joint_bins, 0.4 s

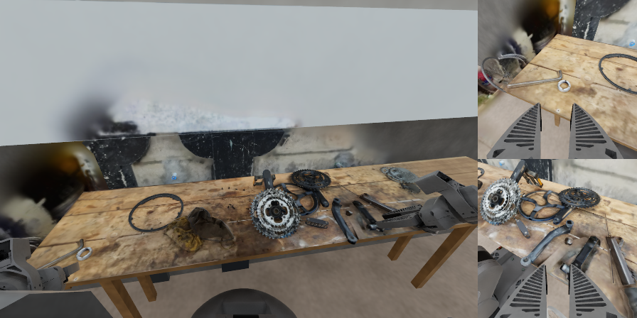R joints -116 -64 37 -104 25 -42 60, 206 -449 84, 48 38 -79, 62 -79 0, 42. L joints 137 8 -46 -158 -78 60 49, 41 476 77, 60 37 -71, 53 -85 0, 57. Base. Camera -233 22 571, 86 0 -50, 0 -100 0

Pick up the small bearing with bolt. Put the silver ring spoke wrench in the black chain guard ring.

128 128 128 128 128 128 128 91 128 128 128 128 128 128 128 122 143 128 129
